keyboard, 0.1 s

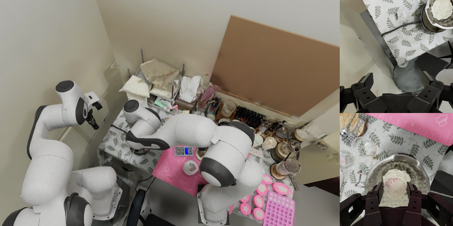R -149 1064 420, 1 100 1, -8 1 -100, 42. L -395 962 442, 0 100 0, 64 0 -77, 85. Camera 1244, 2 89 46, 100 -2 0

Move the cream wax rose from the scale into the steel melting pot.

R> f6 x1 L> x1
